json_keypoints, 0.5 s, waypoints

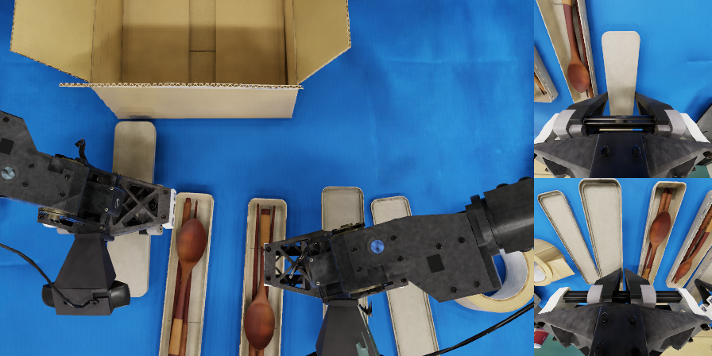R -111 -70 71, 0 0 -100, 0 100 0, 2. L -48 182 31, 0 -3 -100, -1 100 -3, 55. Camera -135 12 681, 21 -2 -98, 1 -100 2
{"right": {"points": [-111.2, -70.0, 191.2, -111.3, -80.8, 71.1, -111.4, -59.1, 71.2]}, "left": {"points": [-47.5, 186.2, 151.4, -47.8, 219.9, 30.2, -47.3, 145.0, 32.6]}}

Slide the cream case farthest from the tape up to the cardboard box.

{"right": {"points": [-102.5, -90.0, 244.2, -108.8, -82.5, 124.2, -106.2, -62.8, 127.0]}, "left": {"points": [-47.3, 186.7, 151.0, -47.6, 223.3, 29.8, -47.1, 142.8, 32.3]}}
